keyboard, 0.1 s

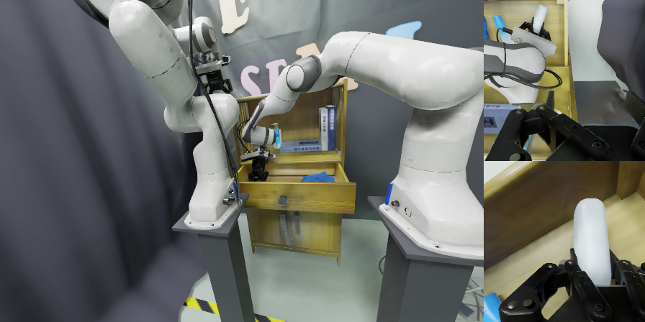R 18 439 852, -23 78 -58, -70 28 66, 38. L -107 -23 942, 4 99 14, -95 0 30, 88. Camera 348, -4 30 95, 99 14 0

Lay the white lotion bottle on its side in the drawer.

R> d1 r2 w2 z36
